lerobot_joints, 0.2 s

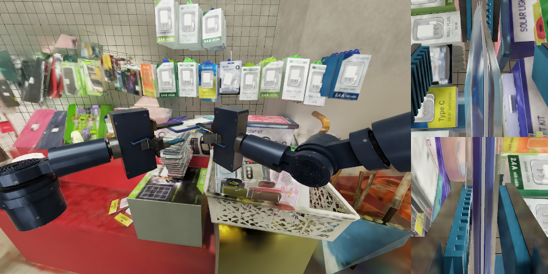R joints 50 93 118 93 -28 -39 -83, 574 28 547, 74 67 0, 0 0 100, 12. L joints -17 54 -2 -122 -22 38 5, 529 88 547, 66 -75 0, 0 0 -100, 45. Torso joints 265. Base. Camera 138 3 690, 93 1 -38, 2 -100 0
{"right_j1.pos": 50.1, "right_j2.pos": 92.9, "right_j3.pos": 118.3, "right_j4.pos": 92.9, "right_j5.pos": -28.3, "right_j6.pos": -38.9, "right_j7.pos": -83.4, "right_grip.pos": 13, "left_j1.pos": -16.9, "left_j2.pos": 53.7, "left_j3.pos": -2.1, "left_j4.pos": -122.3, "left_j5.pos": -21.9, "left_j6.pos": 37.8, "left_j7.pos": 5.0, "left_grip.pos": 49, "t1.pos": 265.3, "forward.pos": 0.0, "left.pos": 0.0, "turn_left.pos": 0.0}

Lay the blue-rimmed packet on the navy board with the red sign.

{"right_j1.pos": 50.2, "right_j2.pos": 92.9, "right_j3.pos": 118.2, "right_j4.pos": 92.9, "right_j5.pos": -28.2, "right_j6.pos": -38.9, "right_j7.pos": -83.2, "right_grip.pos": 1, "left_j1.pos": -16.9, "left_j2.pos": 53.7, "left_j3.pos": -2.1, "left_j4.pos": -122.3, "left_j5.pos": -21.9, "left_j6.pos": 37.8, "left_j7.pos": 5.0, "left_grip.pos": 49, "t1.pos": 265.3, "forward.pos": 0.0, "left.pos": 0.0, "turn_left.pos": 0.0}
